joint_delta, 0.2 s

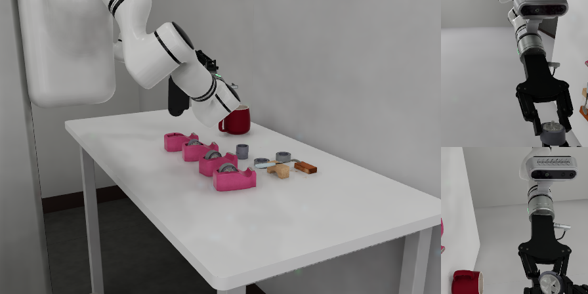R joints 22 98 42 64 -2 50 -228, 358 24 245, 36 93 4, 3 -5 100, 34. L joints -10 -89 -62 -85 37 -39 197, 380 49 244, 47 -86 -17, -8 16 -98, 17. Camera -184 -1149 440, 42 86 -29, 90 -44 0

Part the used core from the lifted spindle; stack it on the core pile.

R500500500500500500500466 L499499504494502509497499
